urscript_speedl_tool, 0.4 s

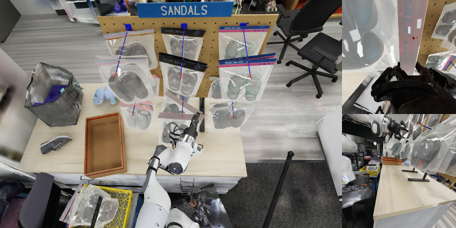R 83 992 535, 35 29 89, 10 -96 27, 55. Camera 1447, -6 87 49, 100 6 0

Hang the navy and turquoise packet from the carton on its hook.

speedl(in_tool([0.014, 0.002, 0.043, 0.00, 0.00, 0.00]), a=5)
rq_move(210)
